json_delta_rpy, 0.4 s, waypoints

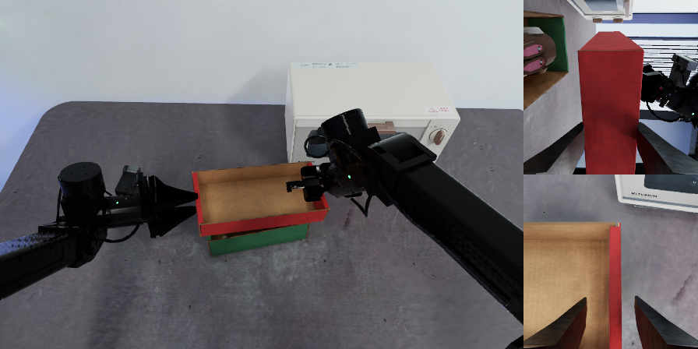R 410 -122 180, 48 21 -85, 20 -97 -12, 35. L 371 114 182, 19 -98 -10, 2 -10 99, 40. Camera 3 -5 739, 62 -1 -79, -1 -100 1

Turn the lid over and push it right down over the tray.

{"right": {"position": {"x": -20.4, "y": -29.8, "z": 50.0}, "rotation": {"roll": -0.3, "pitch": 0.6, "yaw": -0.5}, "grip": 0.41}, "left": {"position": {"x": -0.9, "y": 0.9, "z": 0.8}, "rotation": {"roll": 0.2, "pitch": -0.3, "yaw": 0.0}, "grip": 0.00}}
